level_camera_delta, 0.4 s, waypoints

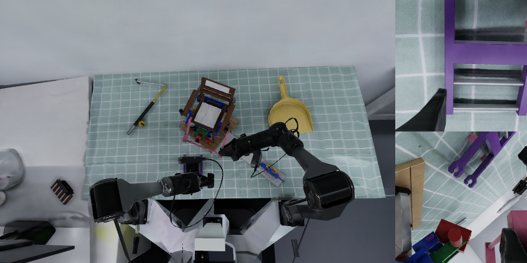R 39 914 206, -82 57 -10, -32 -60 -73, 14. L -74 1005 112, 0 99 14, 100 0 -1, 98. Camera 1062, -6 95 30, 100 6 0

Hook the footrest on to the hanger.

R500500500500500500486 L489523505500501501501
